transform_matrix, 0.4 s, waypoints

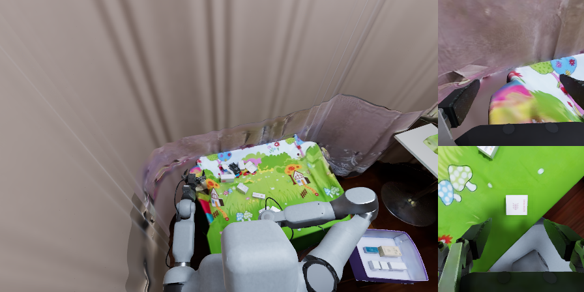R 271 -160 108, 11 -9 -99, -58 -82 1, 73. L 664 204 158, 95 -14 -26, -14 -99 1, 100. Camera -63 73 1290, 62 -2 -78, -6 -100 -3
right matrix: 0.808 -0.578 0.111 0.271 -0.572 -0.816 -0.086 -0.160 0.141 0.006 -0.990 0.108; gripper: 0.073
left matrix: 0.263 -0.141 0.955 0.664 -0.029 -0.990 -0.138 0.204 0.964 0.009 -0.264 0.158; gripper: 0.100

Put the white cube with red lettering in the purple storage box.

right matrix: 0.808 -0.579 0.110 0.284 -0.572 -0.815 -0.087 -0.170 0.141 0.007 -0.990 0.027
